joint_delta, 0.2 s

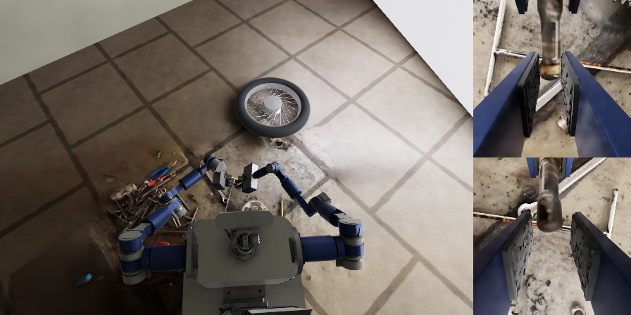R joints -57 91 59 -50 47 63 -67, 473 -10 160, 8 55 -83, 99 -15 0, 27. L joints -130 -104 144 -44 -38 69 55, 480 50 166, -4 -29 -96, -99 14 0, 15. Camera -140 31 1600, 49 -3 -87, -6 -100 0

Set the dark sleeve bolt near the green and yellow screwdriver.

R509511496498490506516498 L497498499502499500501485
